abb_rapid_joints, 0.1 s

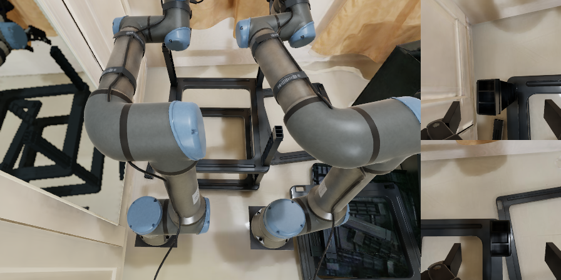R joints -76 -100 -88 -61 85 12, 667 -214 572, 38 1 -93, 0 -100 -1, 87. L joints -87 -102 -87 -58 104 8, 668 188 568, 37 26 -89, 1 -96 -27, 88. Camera -145 -7 1245, 47 3 -88, 2 -100 -2
T_ROB_R: MoveAbsJ [-76.0,-99.8,-87.7,-61.0,85.2,12.2], vmax, fine, tool0;
T_ROB_R: g_MoveTo 87.2;
T_ROB_L: MoveAbsJ [-87.1,-101.6,-87.4,-57.7,104.0,7.9], vmax, fine, tool0;
T_ROB_L: g_MoveTo 87.6;

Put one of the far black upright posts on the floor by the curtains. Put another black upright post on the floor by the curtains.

T_ROB_R: g_MoveTo 86.5;
T_ROB_L: g_MoveTo 86.1;
